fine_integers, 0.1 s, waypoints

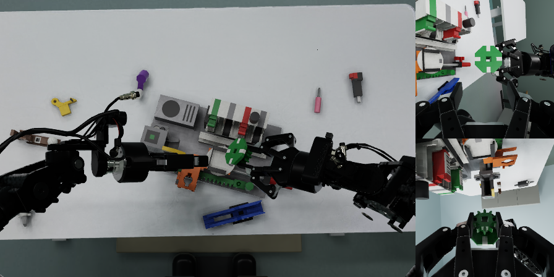R 364 -54 204, 30 84 -46, -92 38 7, 37. L 349 48 250, 8 -87 -49, -15 -50 86, 67. Camera 186 27 1243, 21 0 -98, -1 -100 0
36414,-5421,20365,-11568,18061,7964,3689,34852,4781,25000,20832,-1092,1763,6747

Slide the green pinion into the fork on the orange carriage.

35655,-2211,21565,-15143,15439,7634,0,34911,4798,25090,20845,-1110,1774,6874
